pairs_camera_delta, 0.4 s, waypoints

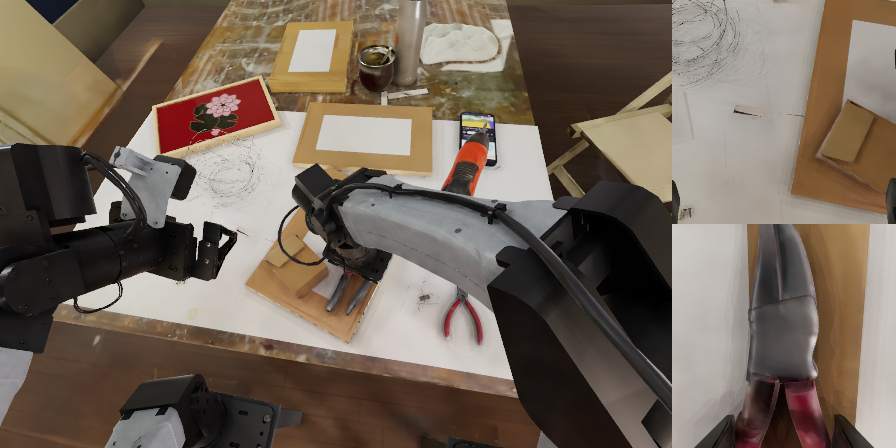R 52 71 571, 19 34 92, 88 36 -32, 44. L -191 9 434, 25 -16 96, 96 21 -21, 98. Camera 568, -7 -52 -85

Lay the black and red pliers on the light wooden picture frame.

R: position x=+0 y=+4 z=+9 rotation rx=+0.1 ry=-0.3 rz=+0.1 grip=-41 | L: position x=+0 y=+0 z=+0 rotation rx=-0.1 ry=-0.1 rz=+0.0 grip=+1
